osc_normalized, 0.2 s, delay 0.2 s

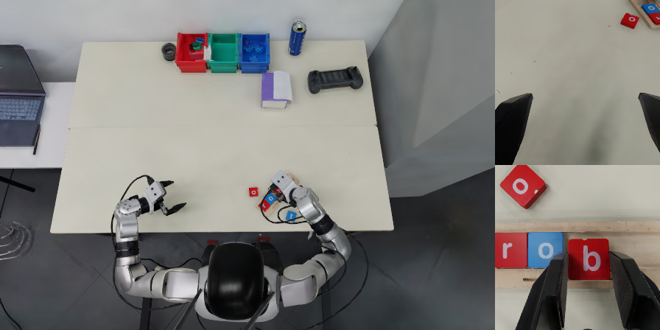R 303 -126 38, 33 39 -86, 75 -66 -1, 31. L 272 221 102, 44 -75 -50, -84 -54 7, 83. Camera 46 -23 1127, 31 1 -95, 2 -100 -1

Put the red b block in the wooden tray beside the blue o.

[-0.010, 0.003, -0.025, 0.000, 0.000, 0.000, 0.36, 0.000, 0.000, 0.000, 0.000, 0.000, 0.000, -1.00]
